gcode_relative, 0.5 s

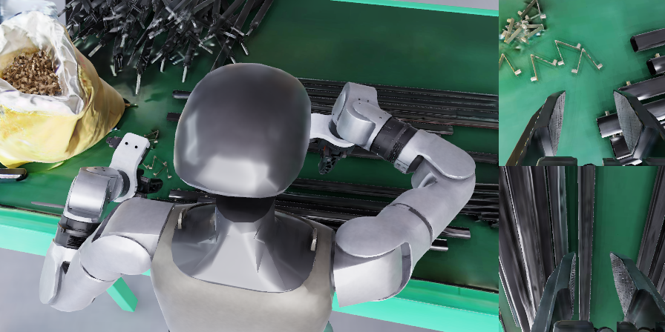R 288 -90 78, 1 17 -98, 100 6 2, 31. L 214 244 42, 62 -15 -77, -21 -98 1, 44. Camera -199 -45 715, 58 12 -81, 19 -98 -1

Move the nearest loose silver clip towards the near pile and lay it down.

T1 G91 G1 X0.0 Y0.0 Z0.0 A0.0 B0.0 C0.0 S31.3
T2 G91 G1 X13.0 Y-3.1 Z-10.2 A-0.1 B0.1 C-0.2 S43.6
